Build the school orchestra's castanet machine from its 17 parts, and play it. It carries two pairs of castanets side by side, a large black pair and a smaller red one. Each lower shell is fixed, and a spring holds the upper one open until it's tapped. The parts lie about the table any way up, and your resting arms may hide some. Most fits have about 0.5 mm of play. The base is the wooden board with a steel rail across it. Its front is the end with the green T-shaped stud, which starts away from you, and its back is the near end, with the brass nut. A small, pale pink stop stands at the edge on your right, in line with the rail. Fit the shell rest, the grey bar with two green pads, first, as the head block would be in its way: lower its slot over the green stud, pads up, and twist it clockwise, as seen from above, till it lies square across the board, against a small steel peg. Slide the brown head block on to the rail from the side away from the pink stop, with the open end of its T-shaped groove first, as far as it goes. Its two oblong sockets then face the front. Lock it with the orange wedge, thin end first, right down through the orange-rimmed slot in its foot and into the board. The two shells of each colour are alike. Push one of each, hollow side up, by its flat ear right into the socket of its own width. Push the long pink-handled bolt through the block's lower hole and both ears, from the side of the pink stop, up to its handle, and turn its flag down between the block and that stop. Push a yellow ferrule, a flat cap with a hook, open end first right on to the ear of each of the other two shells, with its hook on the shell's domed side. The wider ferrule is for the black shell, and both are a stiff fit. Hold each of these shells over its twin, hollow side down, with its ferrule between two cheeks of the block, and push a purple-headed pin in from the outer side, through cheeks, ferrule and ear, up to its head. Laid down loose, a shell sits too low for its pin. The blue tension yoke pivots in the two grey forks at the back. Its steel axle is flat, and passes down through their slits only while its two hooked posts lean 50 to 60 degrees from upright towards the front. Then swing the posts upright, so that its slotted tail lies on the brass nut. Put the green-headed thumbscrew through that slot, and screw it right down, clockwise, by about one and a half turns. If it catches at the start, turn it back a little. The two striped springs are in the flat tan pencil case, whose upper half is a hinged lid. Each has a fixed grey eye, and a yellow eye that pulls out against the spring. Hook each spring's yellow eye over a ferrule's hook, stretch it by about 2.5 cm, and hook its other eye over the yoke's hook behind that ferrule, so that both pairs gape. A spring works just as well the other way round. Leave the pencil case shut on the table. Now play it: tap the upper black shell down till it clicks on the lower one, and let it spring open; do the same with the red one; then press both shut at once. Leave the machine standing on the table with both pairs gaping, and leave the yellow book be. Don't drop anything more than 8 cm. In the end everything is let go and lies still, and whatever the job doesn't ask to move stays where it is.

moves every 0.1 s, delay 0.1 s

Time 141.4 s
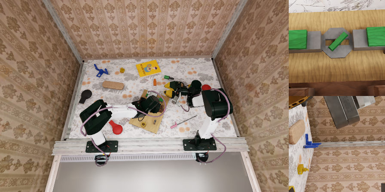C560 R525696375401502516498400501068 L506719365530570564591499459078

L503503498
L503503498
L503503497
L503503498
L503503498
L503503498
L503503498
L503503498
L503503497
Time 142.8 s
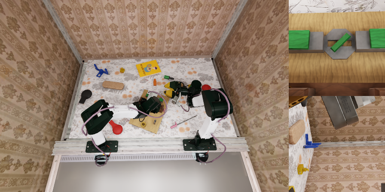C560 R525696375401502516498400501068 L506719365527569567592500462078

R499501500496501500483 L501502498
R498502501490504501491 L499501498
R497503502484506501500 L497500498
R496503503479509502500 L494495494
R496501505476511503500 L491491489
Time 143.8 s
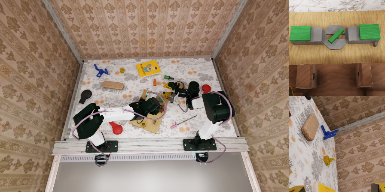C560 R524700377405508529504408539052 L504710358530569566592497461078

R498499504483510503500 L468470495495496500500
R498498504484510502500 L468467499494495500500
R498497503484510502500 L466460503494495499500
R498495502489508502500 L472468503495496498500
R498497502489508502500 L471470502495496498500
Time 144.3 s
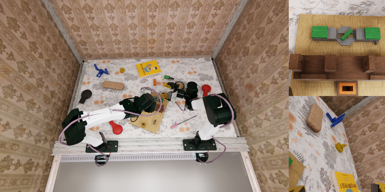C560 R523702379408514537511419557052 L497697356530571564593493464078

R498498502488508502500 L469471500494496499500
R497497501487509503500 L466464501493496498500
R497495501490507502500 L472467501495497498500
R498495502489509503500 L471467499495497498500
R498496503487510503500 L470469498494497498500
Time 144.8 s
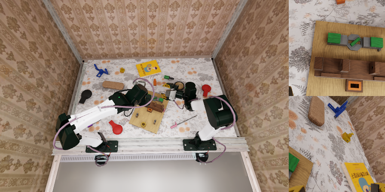C560 R523704379412520542517429569052 L489685358530573561594487469078

R497494503488510503500 L469471498495497499500
R497495503486512503500 L472472498496498498500
R497495505483514503500 L476477495497499498500
R497495506482516504500 L481486495497500499500
R497495508481518504500 L485491495
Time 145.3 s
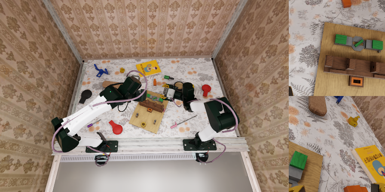C560 R522707379417529548527446579052 L483675359529575559595483474078

R497493511482519504500 L488493496
R497490513483520505500 L489492497
R498488514484521505500 L490491499
R498487513485522505500 L490491499
R497487513485523505500 L490491499
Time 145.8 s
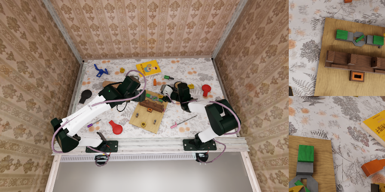C560 R520712380428543554545469584052 L482676358529577556595483474078

R497487513486524505500 L490491499
R498487514487525504500 L490491499
R499487514488525504500 L490491500
R499488514490526504500 L490491500
R499490514490527504500 L490491500
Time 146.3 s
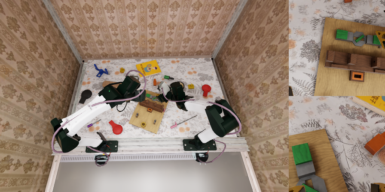C560 R519714381443556560566488575052 L482676358529577556595483474078

R499493514491528504500 L490491500
R499496514491529503500 L490491499
R499499514492530502500 L492492499
R500499513494531502500 L495494498
R500498513496531502500 L497498499
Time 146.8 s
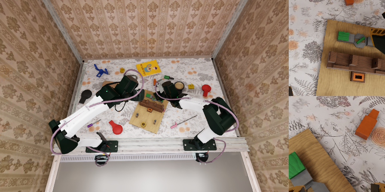C560 R517716383462565565585498552052 L480674358530576557595482475078

R501498513498532502500 L497498500
R501497514501532502500 L498498500
R501498514503533501500 L498498500
R501499517505530501500 L498498500
R501500520506527502500 L498498500
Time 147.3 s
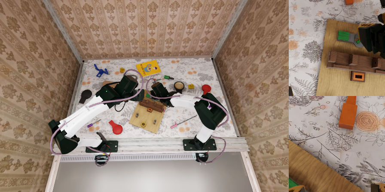C560 R515720386485570570598500521052 L480674358530576557595482475078

R502499521507520502500 L498498500
R502497520507514502500 L498498500
R499494518506509502500 L498498500
R497492519506506502500 L499498499
R495491518507505502500
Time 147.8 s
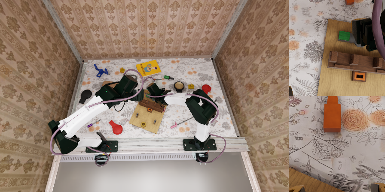C560 R515724390498569572600499504052 L479674358530576557595483474078

R496491518507504502500
R497491519507504503500
R496489521507503503500
R495486520508503504500
R494485518508502504500
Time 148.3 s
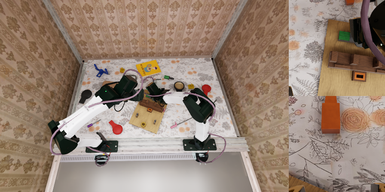C560 R516727392500570571600498502052 L479673358530576557595483474078

R493485515507502504500
R494485514507502503500
R494486514507502503500
R494486513507502503500
R494486513507502503500
R495486513507502503500
R495486513507502503500
R495486513507502503500
R494486513507502503500
R495486513507502503500
R495487512506502502500
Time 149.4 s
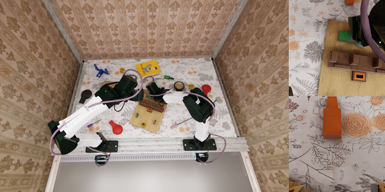C560 R515726393499569572600500502052 L479673358530576557595482474078

R497489510505502502500
R497490510505502502500
R498491509505502501500
R498491509505502501500
R498491509505502501500
R498491509505502501500
R498491509505502501500
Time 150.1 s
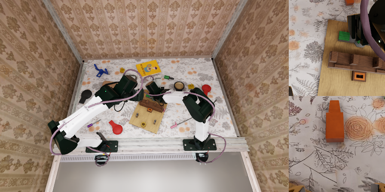C560 R514725393499568573600501501052 L479673358530576557595482474078

R498491508504501501500
R499493506503501501500
R500496503
R500498502
hold
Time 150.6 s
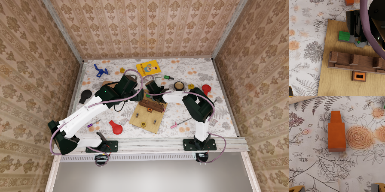C560 R514724395499566576600502500052 L479673358530576557595482474078

hold
R500501504
R500504508
R500511516
R500516522501499500500
R499519526
R497518524501497500500
R493513520501496501500
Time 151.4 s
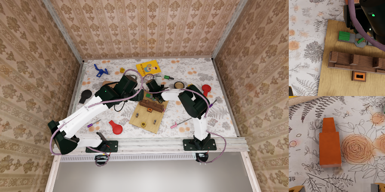C560 R516730403502565576600501496052 L479673358530576557595482474078

R491509516501495502500
R492507513501495502500
R493507512500495502500
R494506508499496501500
R493505506499496501500
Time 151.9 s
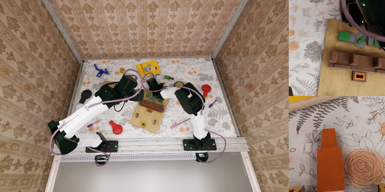C560 R515734409502564577600501497052 L479673358530576557595482474078

R493505505499496501500
R494506504499496501500
R495507505499496501500
R495508505499496500500
R495506505499496501500
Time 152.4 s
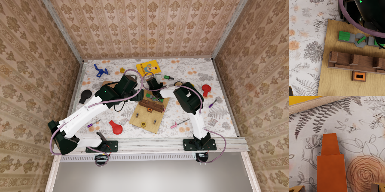C560 R515735412501563577600501497052 L479673358530576557595482474078

R494505503499496501500
R494503501499496501500
R494502501499496501500
R494502500498496501500
R494502500498496501500
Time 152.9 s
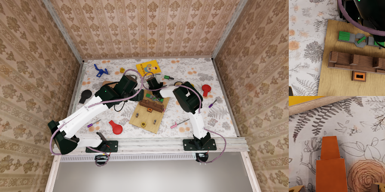C560 R515736413501563578600501497052 L479673358530576557595482474078

R495503499498496501500
R496505498498496500500
R496505498498497500500
R496505498498497500500
R496505498498497500500
R496504498498497500500
R496504498498497500500
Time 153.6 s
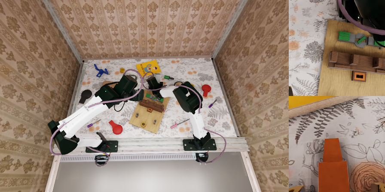C560 R514736413500563578600502498052 L479673358530576557595482474078

R496503498498497500500
R496503498498497500500
R496503498498497500500
R497503498498497500500
R497503498498497500500
R498503498
R498503498
R499503498
R499503498
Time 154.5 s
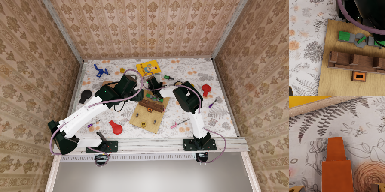C560 R514736413499564577600502499052 L479673358530576557595482474078

R499503498
R499503498
R499503498
R499502499
R500502499
R500502499
R501502499
R501502499500500500460
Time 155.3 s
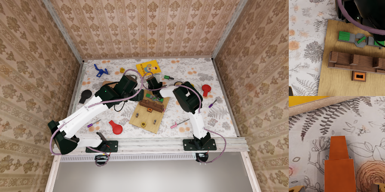C560 R513736413498564577600503500052 L479673358530576557595482474078

R501502499500500499460
R501502499500500499468
R501502499500500500478
R501501499500500500478
R501502499500500500478
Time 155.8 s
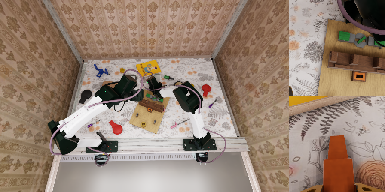C560 R513736413498564577600502501023 L479673358530576557595482474078

R501502499
R501502499
R501502499
R501502499
hold
R501502499
R501502499
R501502499
R501502499
R502502498
R502502498
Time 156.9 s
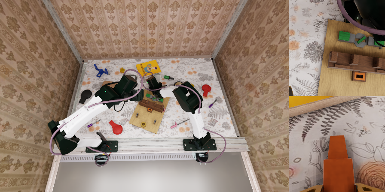C560 R513736413498564577600503501023 L479673358530576557595482474078

R501501498
R501502498
R502498498 L494498504500497500500
R502495498 L488496507500495501500
R501488497498500499490 L476491513500491501500
R501481497498499498490 L467486518500487501500
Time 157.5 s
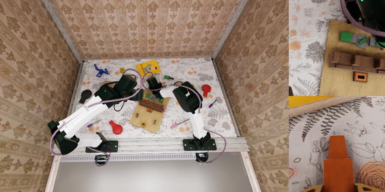C560 R513736413498563577600503501023 L478673359529576558595483476078

R501478496 L468487517500488501500
R500472494498497495490 L467487516500487501500
R499466492498496494490 L465489516499487501500
R497461491498494493490 L461488519499485502500
R495461494499495495490 L472492513499489502500
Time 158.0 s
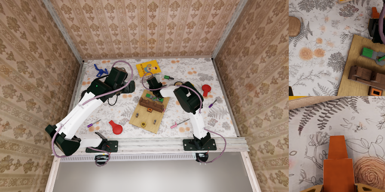C560 R515736411499566575600498503023 L464666367518575563598482493078

R493457492500492493490 L474494513498490502500
R492455489499490490490 L471497516497488502500
R491457487499489490490 L470497518497488502500
R489455484498486487490 L475498515497490502500
R490454482498484485490 L482500511496493502500
